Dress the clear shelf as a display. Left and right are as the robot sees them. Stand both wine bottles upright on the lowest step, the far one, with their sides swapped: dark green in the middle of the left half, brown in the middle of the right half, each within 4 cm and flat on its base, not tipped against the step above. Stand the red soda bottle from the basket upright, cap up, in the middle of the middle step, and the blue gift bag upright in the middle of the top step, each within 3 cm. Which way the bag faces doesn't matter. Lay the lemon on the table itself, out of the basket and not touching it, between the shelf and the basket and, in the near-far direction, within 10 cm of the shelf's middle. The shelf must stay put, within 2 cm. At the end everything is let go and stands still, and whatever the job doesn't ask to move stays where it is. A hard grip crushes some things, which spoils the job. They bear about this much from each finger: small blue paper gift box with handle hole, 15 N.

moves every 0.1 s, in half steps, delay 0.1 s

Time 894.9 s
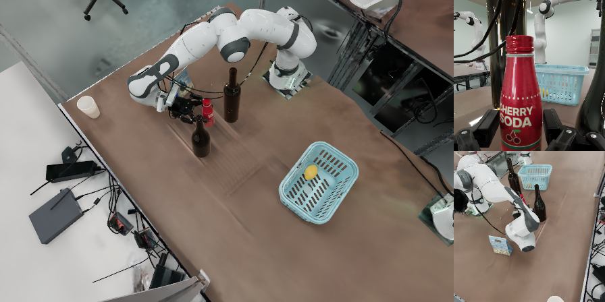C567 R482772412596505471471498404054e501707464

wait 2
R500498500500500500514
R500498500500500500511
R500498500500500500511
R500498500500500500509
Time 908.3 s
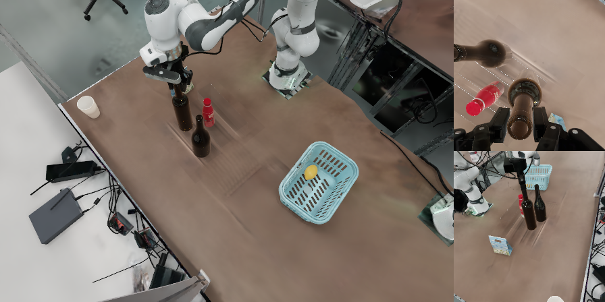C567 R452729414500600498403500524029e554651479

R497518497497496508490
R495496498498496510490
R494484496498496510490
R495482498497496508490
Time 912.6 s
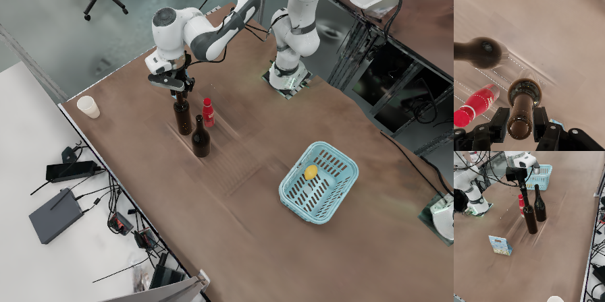C567 R452737414497600497403497523032e556651480

R502502499500500500531
R505504502502500499521
R503504503502500499512
R503504503
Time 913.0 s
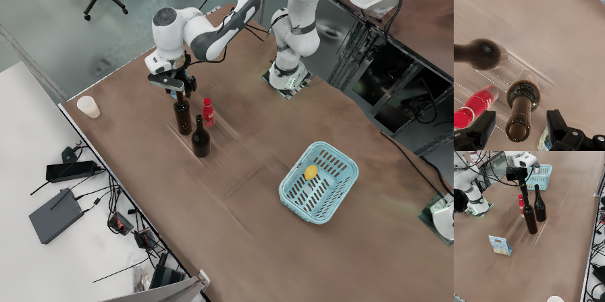C567 R451737414496600496403497523062e556651480

R504504505
R504504505
R503504503
R503504503
R503504503
R503502501
hold
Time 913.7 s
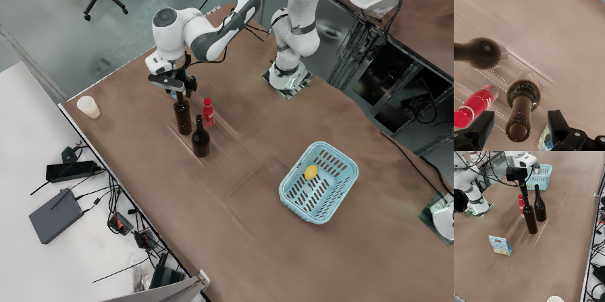C567 R451737414496600497403497523065e556651480

R503486501
R502474499
R500442500
R499410498
R508406494
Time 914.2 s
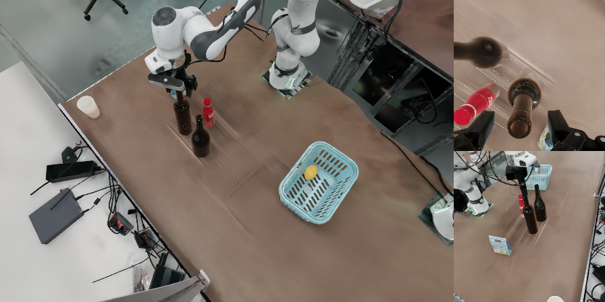C567 R452735414497600498403497523065e556651480

R519416489499504503500
R551446478502508505500
R581470467505512507500
R623490451508516509500
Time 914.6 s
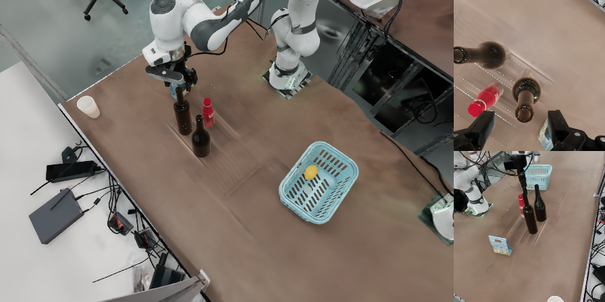C567 R454725412496600498403496525065e558650480

R655502441509518511500
R677512440510518513500
R684518442508518514500
R682526447508516514500
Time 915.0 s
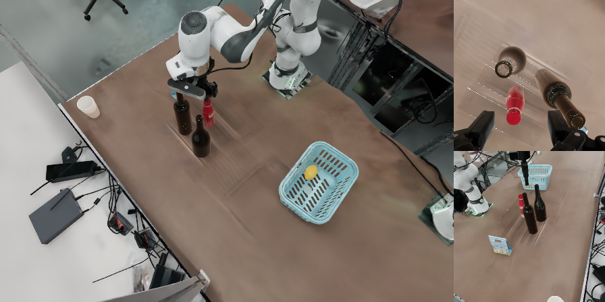C567 R475726401492600505406491532065e565649482

R676532449506516513500
R669540448506516513500
R665542448506516513500
R661544445504514514500
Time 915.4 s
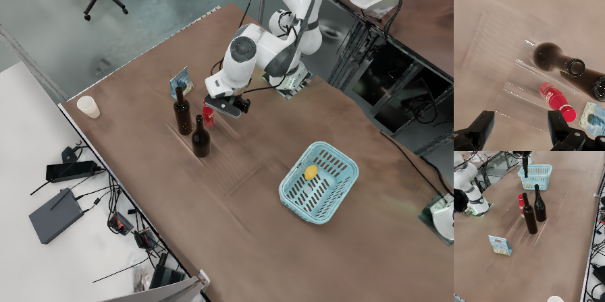C567 R499730392489599510409485538065e573648485

R661544443504514514500
R658544442503514512500
R656546438505514511500
R657550434507514510500
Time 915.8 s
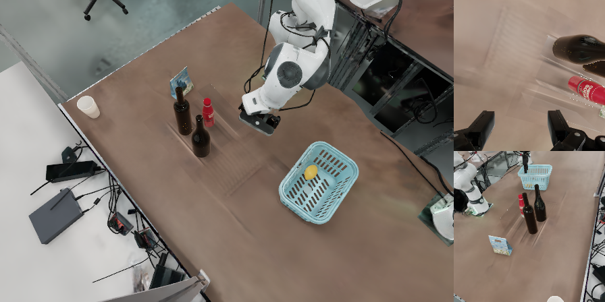C567 R528738382483597515413478544065e577648483

R657556429508516508500
R656560423509516507500
R656562417509516505500
R656564412511516504500
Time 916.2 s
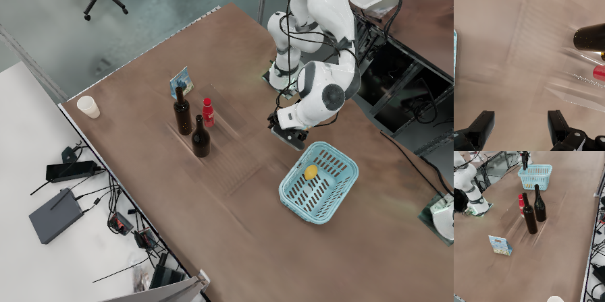C567 R553746374478596519418471549065e577649476

R659566409510516502500
R657568410510518502500
R657568410510518502500
R638566420510516502500
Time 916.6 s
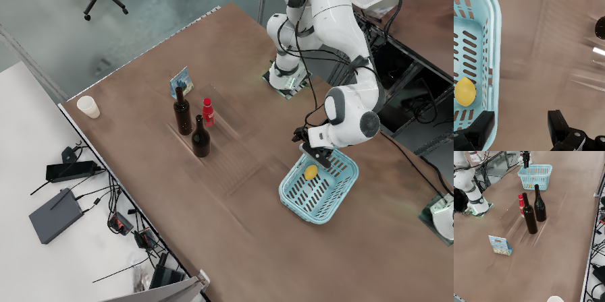C567 R574754365475594523422466553065e572653461

R620566430509514500500
R587580449508512499500
R560594463505508498500
R534610479504506498500
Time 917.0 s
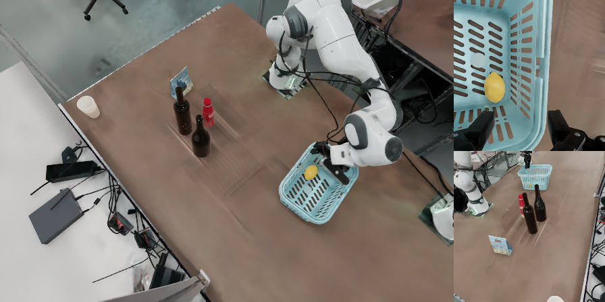C567 R594766355474592529426462556065e572665442

R522620486
R519622489
R519622494
R515596495
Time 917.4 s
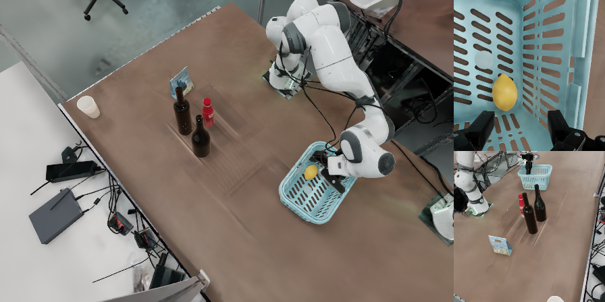C567 R597784354475592531427461556065e573672434

R514572496
R511538495
R508514494
R508502492
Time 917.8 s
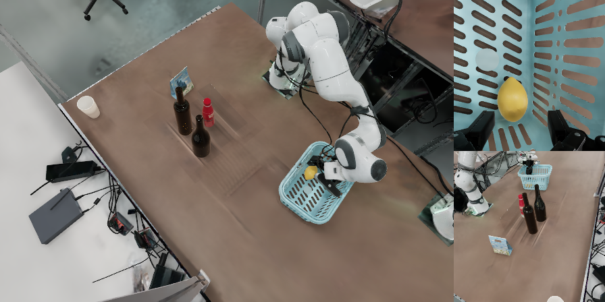C567 R598795355475591532427460556065e573676430

R506498493
R506498493
R505498496
R504498498
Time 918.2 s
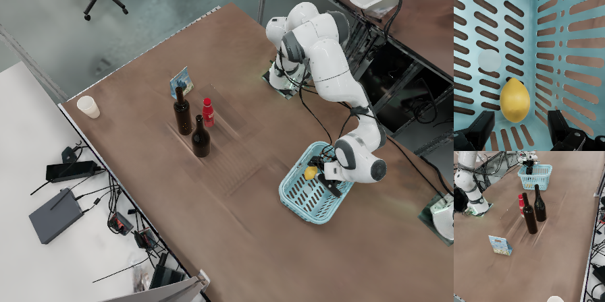C567 R598796354476592531427461557065e573676430

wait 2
R499496503
R499496503
R499496503
R499496503
R499496503
R499498503
R499498503
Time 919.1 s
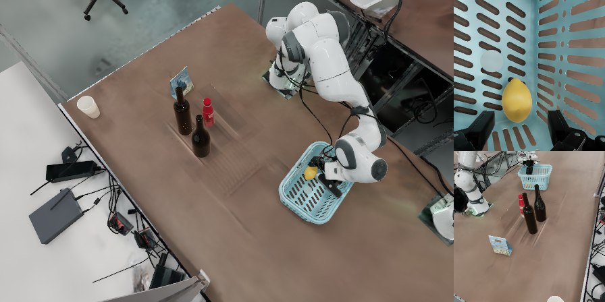C567 R599796353476592530427462557065e573676430

hold
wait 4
R499510503
R496520506
R495536509499502503500
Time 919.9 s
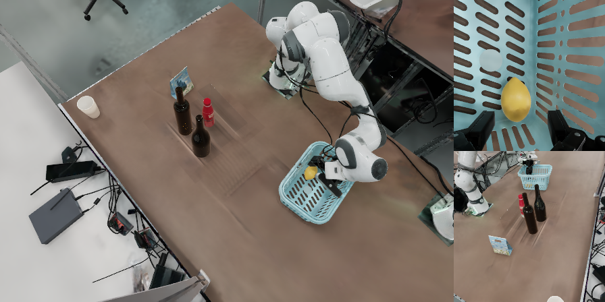C567 R599796354475592530427462557065e573676430

R493550509
R494554507
R497554503
R501552497
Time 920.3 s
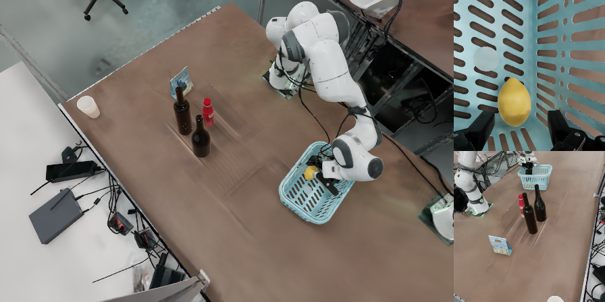C567 R598801356475592530428462558065e573676430

R506552493
R509552490
R510554489
R512548488499500498500
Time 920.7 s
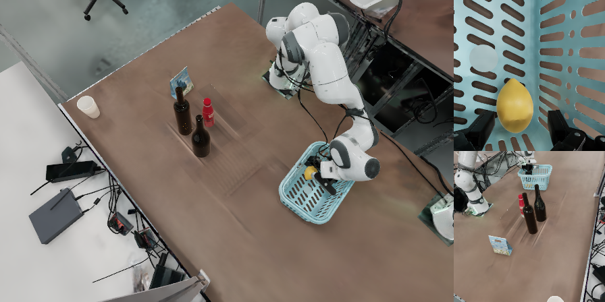C567 R598805357475592530428462558065e573677429

R513542485496500495500
R511534484495498493500
R508528488495498493500
R504522489
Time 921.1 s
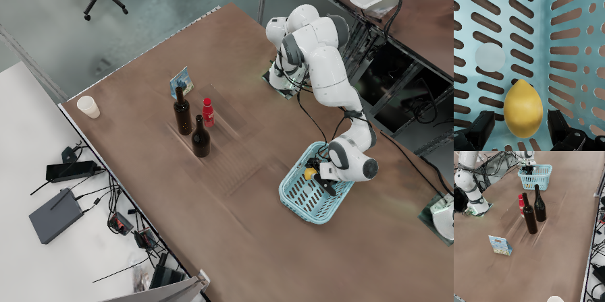C567 R600809356477593528427464558065e573678428

R501518493
R499514492
R499512492
R499512492
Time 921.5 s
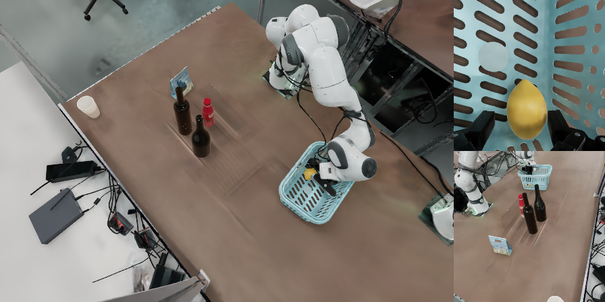C567 R600810356478594527427466559065e573678428

R497512493
R499512494
R500512496
R503512497
R503508497
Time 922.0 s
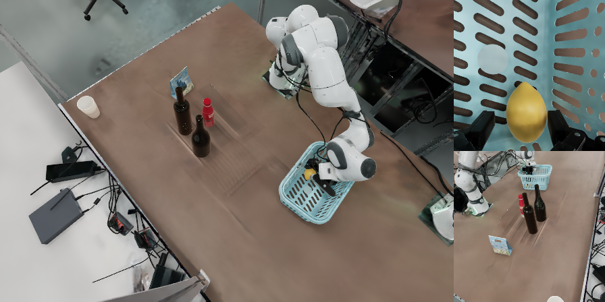C567 R599811356477594526427466559065e572678428

R505504496
R504500494
R502496495
R502496495
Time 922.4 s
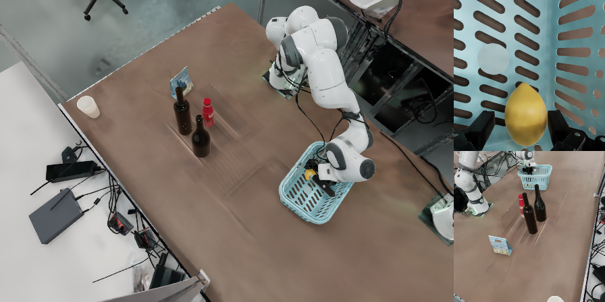C567 R600812356478594527426466559065e572679427

hold
hold
hold
R502500504
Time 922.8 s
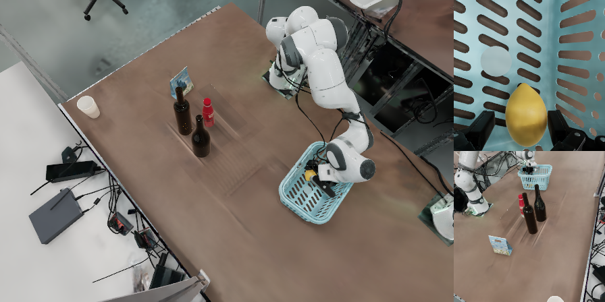C567 R600812355478594526426466558065e572679427

R502500504
R502498504
R502498504
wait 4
R500498500500500500460
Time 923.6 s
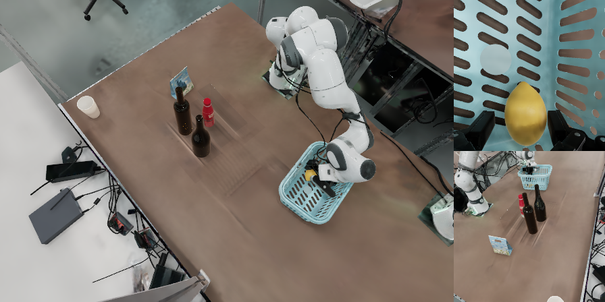C567 R600812355478594527426466558065e572679427

R500500500500500500460
R500500500500500500460
R500500500500500500460
R500500500500500500460
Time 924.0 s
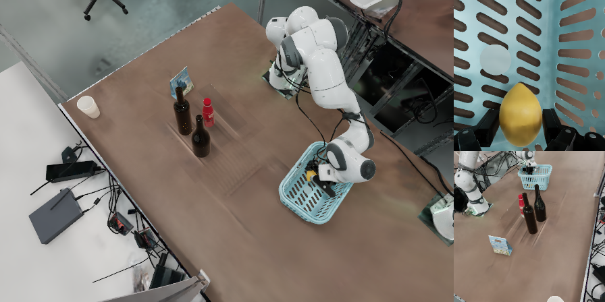C567 R600812355478594527426466558053e572679427

R500500500500500500460
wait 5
R502488499
R504474498
R507436495
R509402496
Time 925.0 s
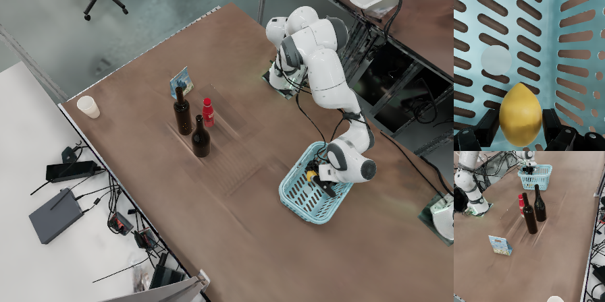C567 R600811355478594527426466558053e572679427

R510360498
R510330502
R507314506
R504310509
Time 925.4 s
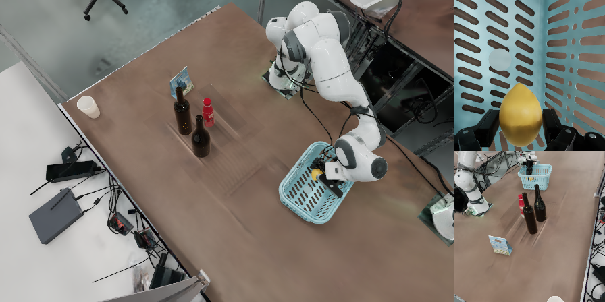C567 R601798352478594527426465558053e573676430

R485324515497500497490
R468340521495500493490
R429366533493500488490
R395384544491500484490
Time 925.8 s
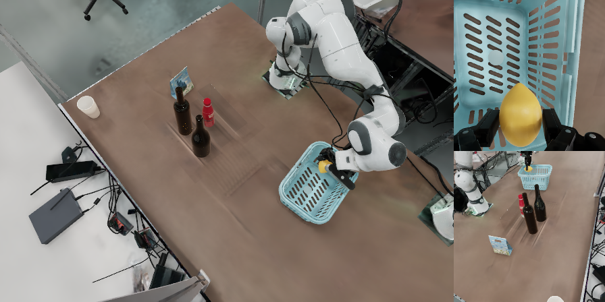C567 R600768352478594526425467558053e575665441

R355406557488500481490
R332420569483500481490
R323446569480500480490
R325468570478502479490
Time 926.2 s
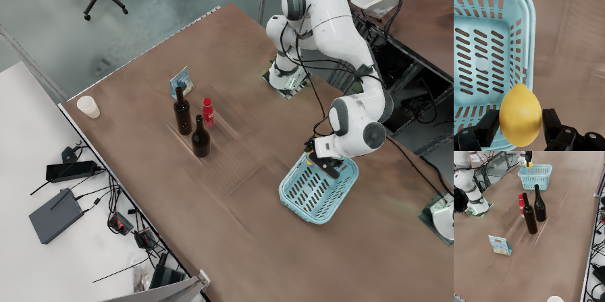C567 R585755355486596523422476557053e572657453

R328504562479502481490
R329534553479502483490
R334562540480502485490
R339580531483502486490
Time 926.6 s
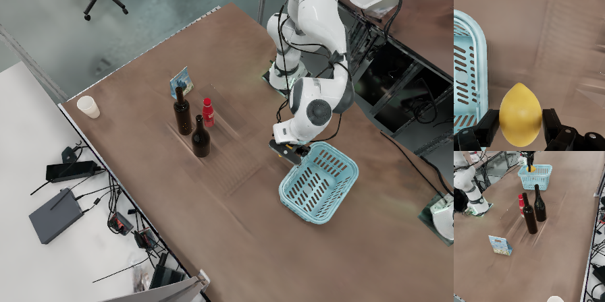C567 R554753362497599513419490558053e570651468

R368596523486502489490
R397606514489502490490
R442628501492502492490
R473644492493502494490
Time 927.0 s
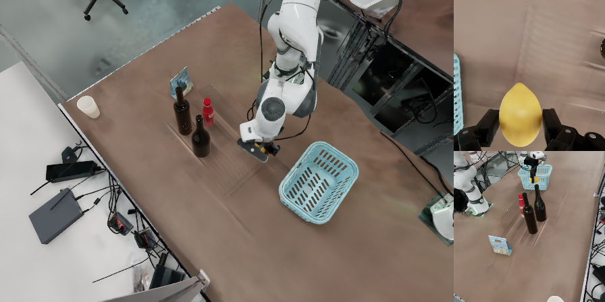C567 R533766366502600508418497558053e565652467

R494648487494504496490
R500642489
R495610493
R492578497
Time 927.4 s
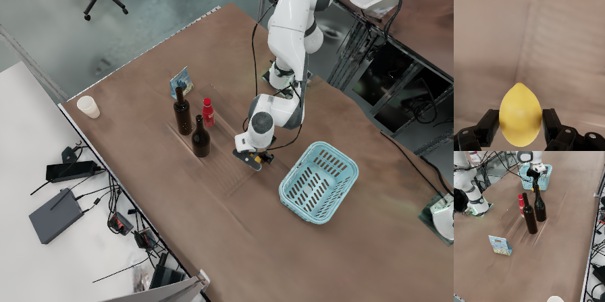C567 R532785365505600507418501558053e559656460

R488540499497504503490
R485514500498504505490
R484498503498506505490
R483494501496506506490
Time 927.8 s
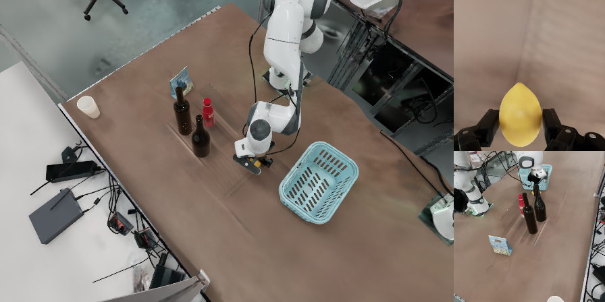C567 R533795364507600507418502557053e555659455

R483494501496506506490
R486494502496506506490
R488496503498504505490
R493496505
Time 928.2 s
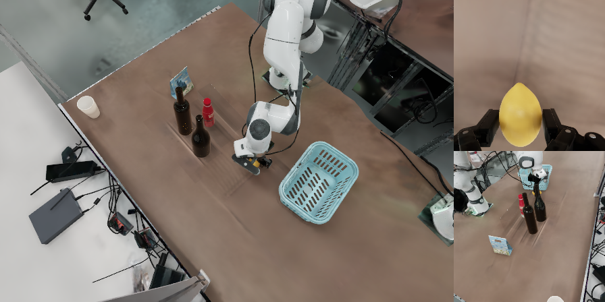C567 R532795364506600506418501558053e555659455

R499496507
R501496506
R501496508
R501496508
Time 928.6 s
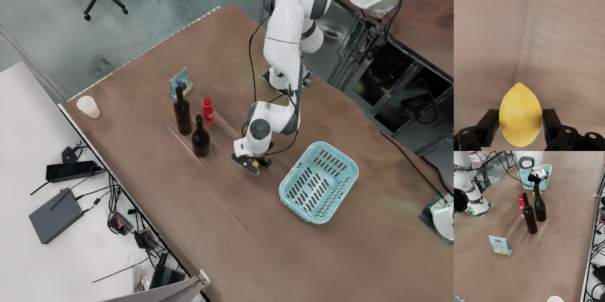C567 R531795363505600506419500559052e556659455

R501496506
R500498504
hold
hold
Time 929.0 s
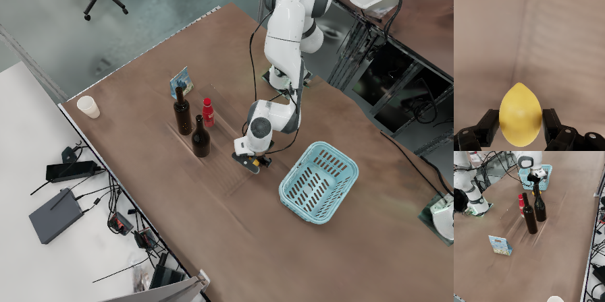C567 R531795364504600506419500559052e556658456

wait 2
R501512497
R500522496
R502544495
R503566492
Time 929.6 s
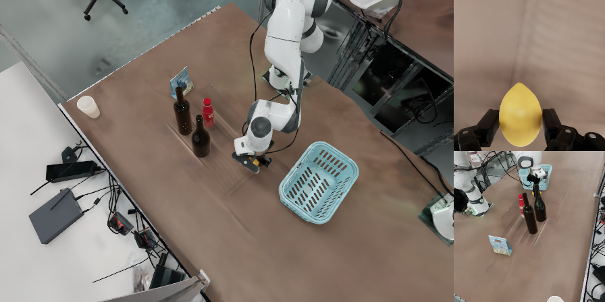C567 R531795365504600505419500559052e556658455

R504578489
R505584487
R504576485
R504564483
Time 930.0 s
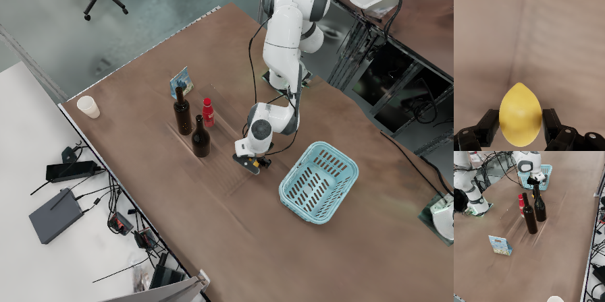C567 R532801365503600505419500558052e555660453

R502552484
R499542483
R499534483
R498530481
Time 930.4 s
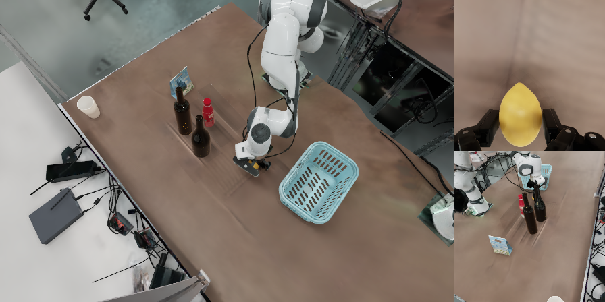C567 R532809366504600505419500558052e553663450

R498526481
R498522481
R498520481
R496520482
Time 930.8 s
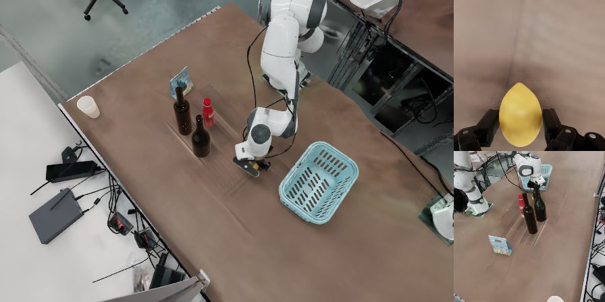C567 R532810365504600505419500558052e553663449

R497518484
R499516487
R499510494
hold
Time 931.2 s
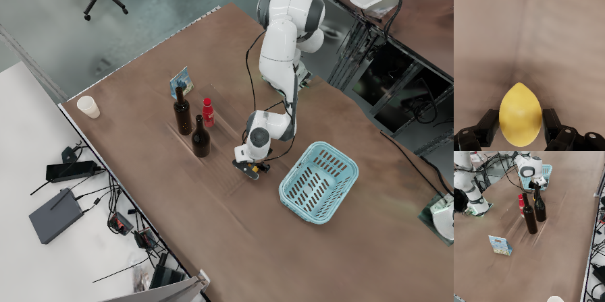C567 R532812363504600505419500559052e552665447

R501496502
R500494504
R501494506
R501494506
R501494506
R501494506
R501494506
R501494506
R501494506
R501494506500500500514
